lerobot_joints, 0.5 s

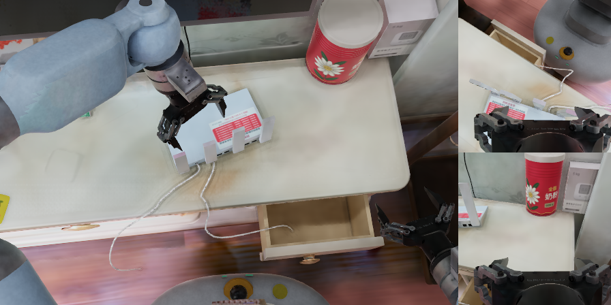R joints -111 77 72 136 18 -32 -38, 301 -339 494, 79 20 -58, 26 -97 3, 104. L joints 122 65 -82 -86 -43 -12 69, 430 49 560, -27 -22 -94, -60 80 -2, 104. Camera 122 14 1558, 26 -1 -97, -5 -100 0
{"right_j1.pos": -110.6, "right_j2.pos": 76.6, "right_j3.pos": 72.2, "right_j4.pos": 135.6, "right_j5.pos": 17.6, "right_j6.pos": -31.7, "right_j7.pos": -37.9, "right_grip.pos": 100, "left_j1.pos": 121.7, "left_j2.pos": 64.8, "left_j3.pos": -82.4, "left_j4.pos": -86.0, "left_j5.pos": -43.0, "left_j6.pos": -12.2, "left_j7.pos": 69.1, "left_grip.pos": 100}

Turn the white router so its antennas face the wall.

{"right_j1.pos": -110.6, "right_j2.pos": 76.6, "right_j3.pos": 72.2, "right_j4.pos": 135.6, "right_j5.pos": 17.6, "right_j6.pos": -31.7, "right_j7.pos": -37.9, "right_grip.pos": 100, "left_j1.pos": 124.5, "left_j2.pos": 75.3, "left_j3.pos": -84.0, "left_j4.pos": -76.4, "left_j5.pos": -39.3, "left_j6.pos": -25.0, "left_j7.pos": 73.4, "left_grip.pos": 100}
